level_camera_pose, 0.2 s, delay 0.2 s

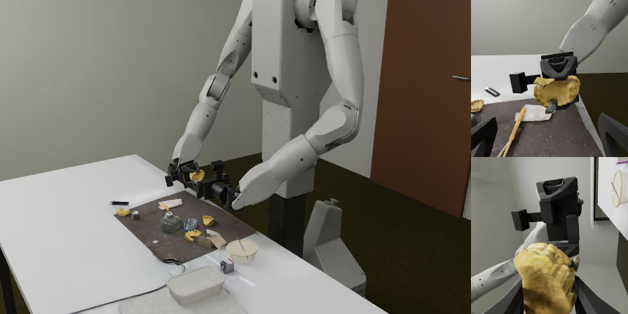R -147 741 1806, 48 -23 -84, 23 97 -13, 41. L -114 725 1724, -55 0 84, 84 2 54, 88. Base. Head 0 57. Camera 901, 0 34 94, 100 0 0
R463685702548477416523597487041 L472681681445500584584502554088 B500500500 E500500

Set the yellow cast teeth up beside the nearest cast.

R463685702548477416523596486028 L472682682446500584584501554090 E500501
